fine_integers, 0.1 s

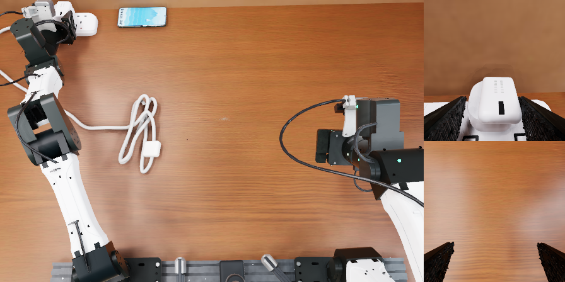R 268 -245 164, 49 -4 -87, -4 -100 2, 88. L 703 469 60, 98 -4 -21, -4 -100 0, 55. Camera 20 20 873, 33 2 -94, -1 -100 -2
26761,-24548,16419,30133,-506,7831,8767,70280,46858,5962,24258,-496,19576,5503

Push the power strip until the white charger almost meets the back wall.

26738,-24554,16424,30116,-476,7840,8808,71206,46171,5452,24104,-473,19606,1386
